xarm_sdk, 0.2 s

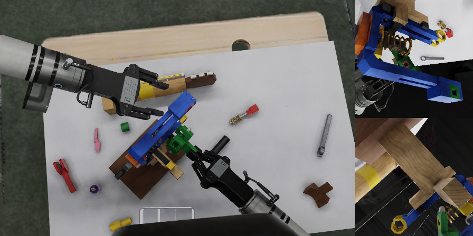R 225 -29 218, 74 67 -3, -49 58 65, 9. L 318 31 334, -26 -86 -45, 96 -28 -1, 44. Camera 147 14 1018, 19 -2 -98, -11 -99 0
right.set_servo_cartesian([225.3, -29.5, 218.3, 93.0, 49.4, 134.2])
right.set_gripper_position(119)
left.set_servo_cartesian([318.3, 31.0, 334.1, -178.7, 63.5, 74.9])
left.set_gripper_position(590)

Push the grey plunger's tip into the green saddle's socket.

right.set_servo_cartesian([228.1, -28.5, 218.0, 93.7, 48.7, 134.7])
right.set_gripper_position(0)
left.set_servo_cartesian([318.1, 31.0, 333.8, -178.6, 63.5, 75.0])
left.set_gripper_position(599)
